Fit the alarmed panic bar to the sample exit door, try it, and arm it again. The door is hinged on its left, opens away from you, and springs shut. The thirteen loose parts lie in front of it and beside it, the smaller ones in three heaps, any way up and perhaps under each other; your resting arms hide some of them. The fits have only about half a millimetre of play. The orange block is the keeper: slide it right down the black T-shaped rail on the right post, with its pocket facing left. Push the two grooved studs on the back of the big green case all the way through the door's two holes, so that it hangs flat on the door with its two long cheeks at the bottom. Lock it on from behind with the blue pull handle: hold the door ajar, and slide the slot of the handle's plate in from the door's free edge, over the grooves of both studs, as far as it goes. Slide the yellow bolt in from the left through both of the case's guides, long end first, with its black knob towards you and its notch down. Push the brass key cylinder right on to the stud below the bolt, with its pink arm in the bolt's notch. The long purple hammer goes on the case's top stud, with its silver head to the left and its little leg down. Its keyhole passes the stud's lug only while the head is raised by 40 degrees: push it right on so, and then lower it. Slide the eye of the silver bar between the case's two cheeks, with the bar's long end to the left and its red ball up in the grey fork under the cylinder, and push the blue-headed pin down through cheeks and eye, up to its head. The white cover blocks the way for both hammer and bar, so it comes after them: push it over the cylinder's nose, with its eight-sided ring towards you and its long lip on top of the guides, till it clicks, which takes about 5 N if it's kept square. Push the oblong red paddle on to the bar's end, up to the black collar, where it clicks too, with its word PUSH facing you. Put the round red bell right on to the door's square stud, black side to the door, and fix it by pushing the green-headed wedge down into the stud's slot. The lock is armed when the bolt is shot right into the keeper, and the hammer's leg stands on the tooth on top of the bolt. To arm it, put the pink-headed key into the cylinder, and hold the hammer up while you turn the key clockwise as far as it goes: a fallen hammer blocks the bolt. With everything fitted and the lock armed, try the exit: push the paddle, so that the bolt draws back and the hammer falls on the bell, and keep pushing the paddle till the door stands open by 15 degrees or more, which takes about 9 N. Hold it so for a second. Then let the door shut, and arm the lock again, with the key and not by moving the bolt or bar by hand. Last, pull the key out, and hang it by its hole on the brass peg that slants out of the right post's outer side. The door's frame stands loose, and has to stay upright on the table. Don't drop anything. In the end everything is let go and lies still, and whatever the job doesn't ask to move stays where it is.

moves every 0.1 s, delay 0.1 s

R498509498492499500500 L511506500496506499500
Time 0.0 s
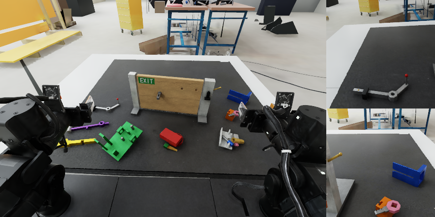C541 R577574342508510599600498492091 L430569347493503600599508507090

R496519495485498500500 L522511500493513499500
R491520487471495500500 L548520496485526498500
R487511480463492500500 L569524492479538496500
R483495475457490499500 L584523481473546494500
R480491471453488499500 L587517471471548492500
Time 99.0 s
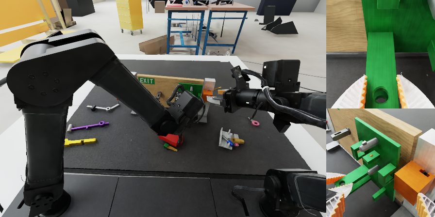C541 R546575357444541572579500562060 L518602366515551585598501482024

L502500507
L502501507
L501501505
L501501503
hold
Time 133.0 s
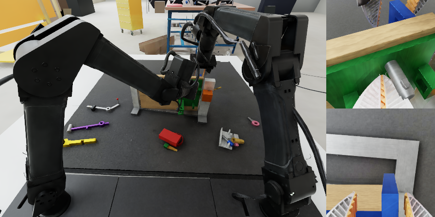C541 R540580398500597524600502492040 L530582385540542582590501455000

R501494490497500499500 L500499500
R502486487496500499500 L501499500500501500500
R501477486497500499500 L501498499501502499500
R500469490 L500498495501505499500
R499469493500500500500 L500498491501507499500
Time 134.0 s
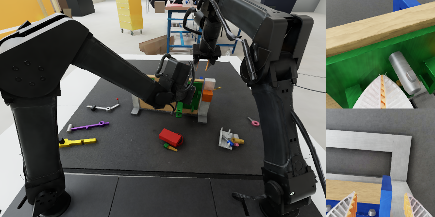C541 R542569395500597524600502492040 L526584378545544577586502449000

R497498501 L487483475501504498500
R497498501 L486479471501503498500
R497498501 L486480470501503498500
R497498500 L492485475501503499500
R497499500 L497492479500503499500
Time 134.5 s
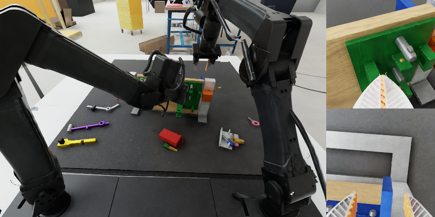C541 R542569396500597524600502492040 L520577371547542578585501448000

R498499499 L500499486
R497499500 L501503490
R498499500 L502503492
R498500500 L502502493
L502502493
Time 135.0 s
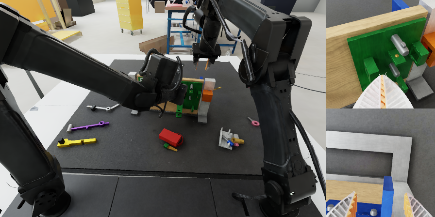C541 R541568396500597525600502493040 L519575369548541578585501447000

L503502493
L502501494
L502500496
L501499498
hold
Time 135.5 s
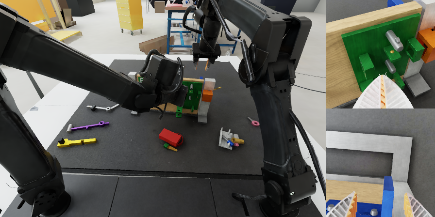C541 R541568396500597525600502492040 L519576367549542577584501446000

hold
hold
hold
L490511495494499503538
L480522491488498506538
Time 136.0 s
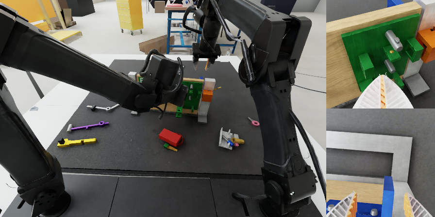C541 R541568396500597525600502492040 L519576367549542577584501446006

L456532482478495510524
L437537475470493512500
L420537470465491511500
L414536466463491511500
L415535463462492510500
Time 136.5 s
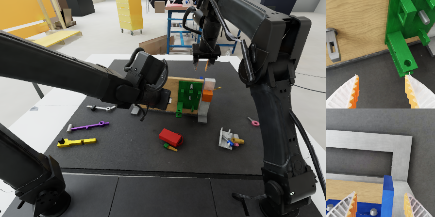C541 R541569395500597524600502492040 L500582361537564568589497455037

L418534461461493509500
L419532461461493508500
L421530460462494507500
L423526461463495507500
L426520464465497506500
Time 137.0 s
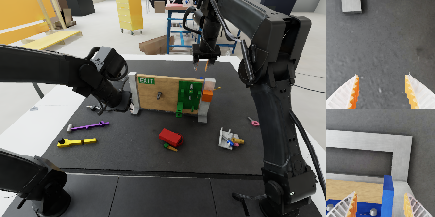C541 R541569395500597524600502492040 L461592352517591539597491479037

L427515468467497505500
L428513473468497505500
L427516474466496505500
L426516473466496505500
L428515475467495504500
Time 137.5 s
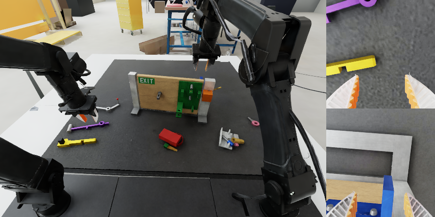C541 R541569395500597524600502492040 L428599346505600506600495500037

L429514476469495504500
L439513480473495503500
L449511482477496502500
L468508486483498500500
L481505490487499498500
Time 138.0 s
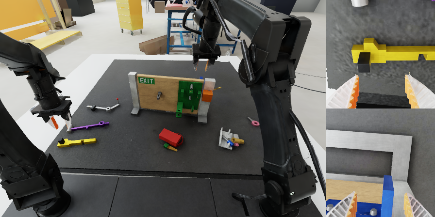C541 R541569395500597524600502492040 L405604343501599484599502514037

L492503490490501497500
L497501490491501497500
L499501488491502497500
L499501488492502497500
L499501489492502496500
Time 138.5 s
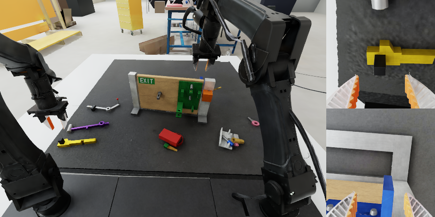C541 R541569395500597524600502492040 L401605343500598481599503515037

L500501489492501496500
L500501490493501497500
L501501492494501498500
L502500494496501498500
L501500497
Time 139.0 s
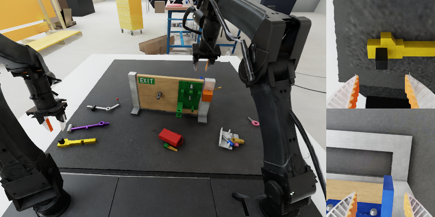C541 R541569395500597524600502492040 L401605341502597475599502514037

hold
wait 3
L498504502502500501500
L497509504
L497516502
L497523501
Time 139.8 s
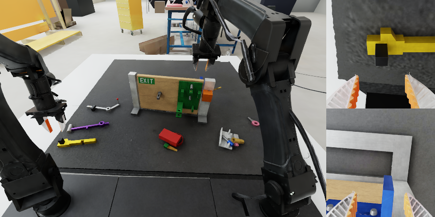C541 R541569395500597524600502492040 L401605340503596473599501513037

L498526499502501502500
L499526497
L499525498503501502500
L499524499503500502500
L499522498
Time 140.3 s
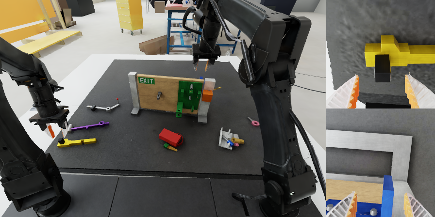C541 R541569395500597524600502492040 L401612338503596473599501513037

L499521497502500501500
L500516496501500501500
L500513496500500500500
L501510497
L500508498
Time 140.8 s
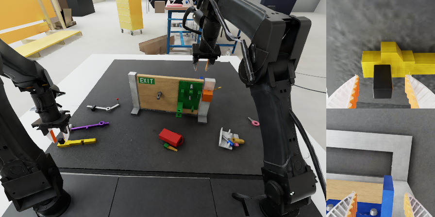C541 R541569395500597524600502492040 L402616337503596472599501513037

L500508498
L500507498
L501507498
L501507498
L500506499
L499504501
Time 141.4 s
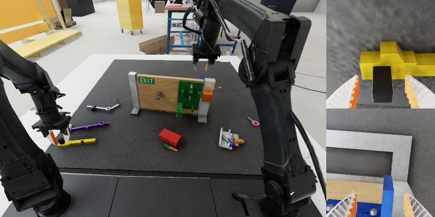C541 R541569395500597524600502492040 L402618336503596472599500513037

L499502502
hold
hold
hold
hold
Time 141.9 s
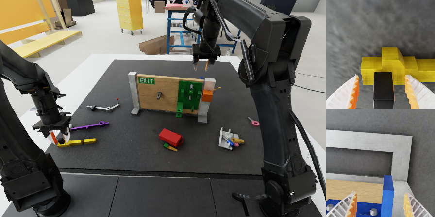C541 R541569395500597524600502492040 L402618337503596473599501513037

L501500499499500500462
L501500499500500500462
L501499499500500500485
L501499499500500500487
L501499499500500500487
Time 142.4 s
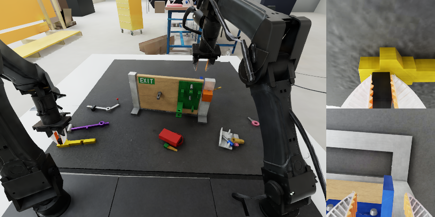C541 R541569395500597524600502492040 L402618337503596473599501513014

L501500499500500500487
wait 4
R496494508506495502500 L503495495498500499490
R491489516511489505500 L504490491496500498490
R487478517520478508500 L505479491496500498490
R483464517528470510500 L506469491496499498490
R485457506534463509500 L508463505504499499490
R486452503540460509500 L508460520513498500490
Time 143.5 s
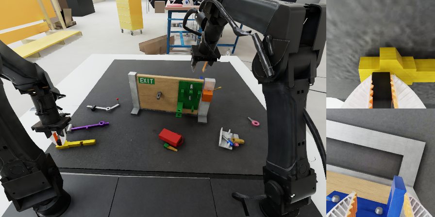C541 R537567393486593534598509517040 L403615333504595469599500513014

R490460493542460506500 L523462539528498501490
R491466488543460504500 L539464552539498500490
R491475481545461500500 L559463560549499499490
R492478476547462498500 L569461563555499497490
R496491478544467496500 L573454567560498496490
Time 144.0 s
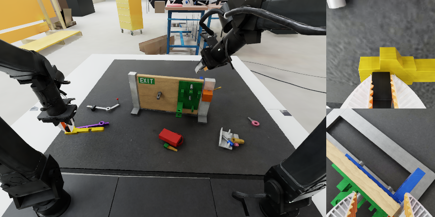C541 R537564377461575553580498560040 L417604345498600508600502508014

R500499484542472494500 L575447570564498495490
R504513495532481494500 L576439569566498493490
R506523501524487494500 L575432568567498492490
R505517505515493496500 L571428562564497490490
R504510504509496498500 L569424557562497488490
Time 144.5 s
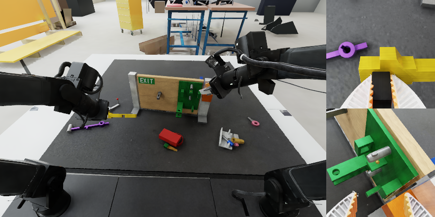C541 R540578366453565560563477574040 L449597357505577563600500493014

R502495507508498500500 L563425550557498486490
R501489509508498501500 L558429544553498485490
R501488509507499501500 L550438536545499486490
R500489509507499501500 L546443530540500488490
R500489509506499501500 L538450525533500490490
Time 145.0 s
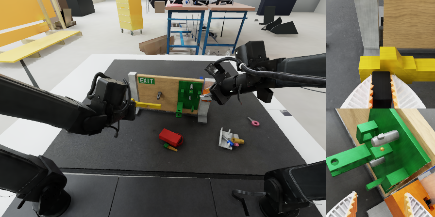C541 R540579366453565560562476574040 L471591366513545588599503485014

R500489509506499501500 L532459521526501491490
R500490507505499501500 L522467516519500492490
R500492506504499501500 L516473512513500493490
R499494504503499501500 L512471511512500492490
R500496503 L511470510511500492490
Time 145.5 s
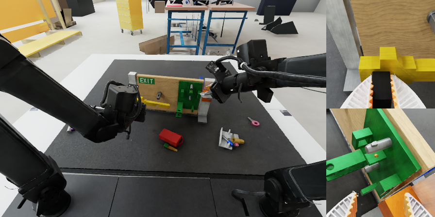C541 R540577368452561563562473574040 L477592368514537592598507482014

R500498501 L511469510511499491490
L510470510511499491490
L510470510511499491490
L510470511511499491490
L510471510510500491490
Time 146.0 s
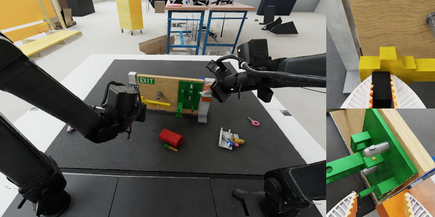C541 R540577368451560563562472574040 L477591368514535593598507482014

L509474509509500492490
L508478508507500494490
L506483506505500495490
L503490503503500497490
L501497501
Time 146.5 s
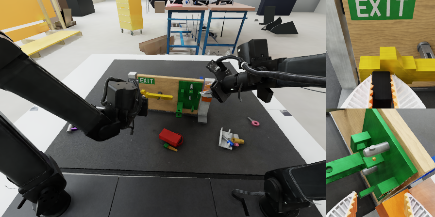C541 R540577368451560563562472574040 L479585371516527595599501483014

hold
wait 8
L501501502
L502501506500501500490
L504502512
L506503517
